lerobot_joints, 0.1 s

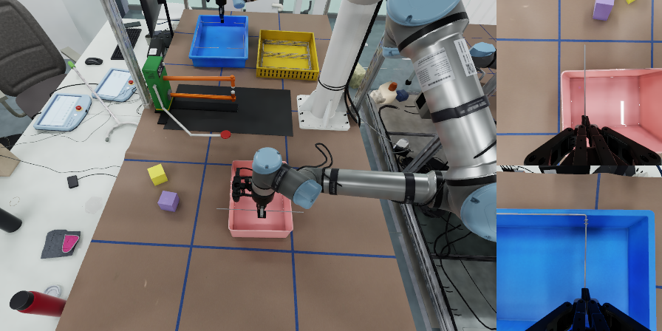R joints 80 -74 66 -74 133 12, 624 -768 119, 0 0 -100, 3 -100 0, 4. L joints -66 -67 -110 -117 -131 -34, 341 698 158, 0 -1 -100, 0 -100 1, 4. Camera 386 1100 1007, 1 -58 -82, -100 -4 2
{"right_j1.pos": 80.4, "right_j2.pos": -73.5, "right_j3.pos": 66.4, "right_j4.pos": -73.7, "right_j5.pos": 133.1, "right_j6.pos": 12.1, "right_grip.pos": 4, "left_j1.pos": -66.0, "left_j2.pos": -66.8, "left_j3.pos": -110.5, "left_j4.pos": -117.2, "left_j5.pos": -130.7, "left_j6.pos": -34.2, "left_grip.pos": 4}

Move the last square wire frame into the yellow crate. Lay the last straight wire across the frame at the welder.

{"right_j1.pos": 80.3, "right_j2.pos": -73.8, "right_j3.pos": 66.9, "right_j4.pos": -73.8, "right_j5.pos": 133.1, "right_j6.pos": 12.3, "right_grip.pos": 0, "left_j1.pos": -65.9, "left_j2.pos": -66.9, "left_j3.pos": -110.3, "left_j4.pos": -117.4, "left_j5.pos": -130.7, "left_j6.pos": -34.4, "left_grip.pos": 0}
